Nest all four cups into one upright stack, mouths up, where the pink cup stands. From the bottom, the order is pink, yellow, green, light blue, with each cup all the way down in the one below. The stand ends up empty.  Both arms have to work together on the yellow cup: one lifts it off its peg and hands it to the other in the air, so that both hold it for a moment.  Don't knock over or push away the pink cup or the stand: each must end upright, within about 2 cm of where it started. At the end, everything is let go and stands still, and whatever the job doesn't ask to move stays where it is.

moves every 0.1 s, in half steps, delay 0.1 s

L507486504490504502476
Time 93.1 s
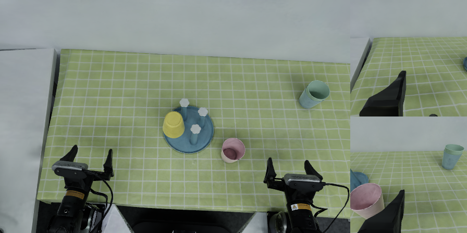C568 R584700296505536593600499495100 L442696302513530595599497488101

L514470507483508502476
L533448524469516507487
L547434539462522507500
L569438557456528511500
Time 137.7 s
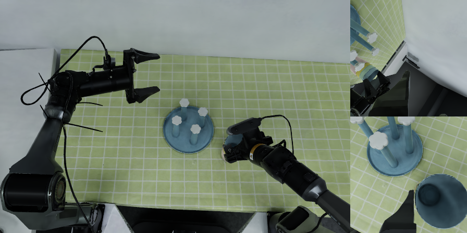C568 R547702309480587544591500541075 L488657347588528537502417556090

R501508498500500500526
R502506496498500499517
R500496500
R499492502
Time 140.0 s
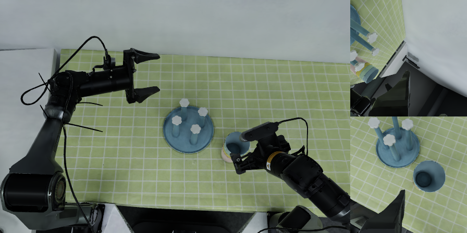C568 R552684299480588544591500541099 L488657347588528537502417556090

hold
hold
hold
hold
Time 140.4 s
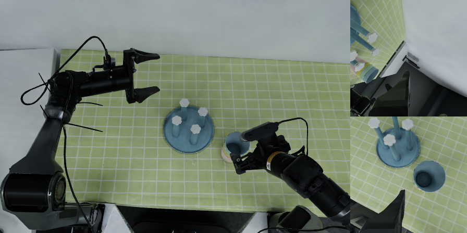C568 R552684299480588544591500541099 L488657347588528537502417556090

hold
hold
hold
hold
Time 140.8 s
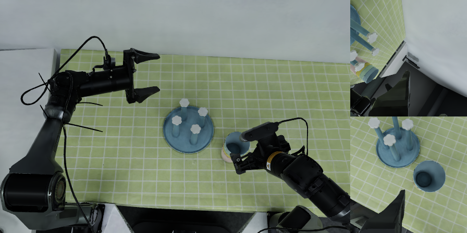C568 R552684299480588544591500541099 L488657347588528537502417556090

hold
hold
hold
hold
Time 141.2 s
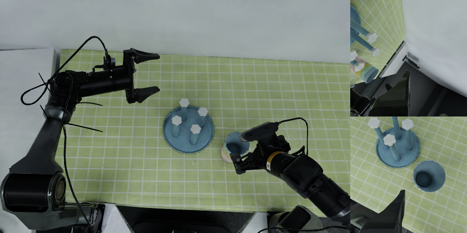C568 R552684299480588544591500541099 L488657347588528537502417556090

done
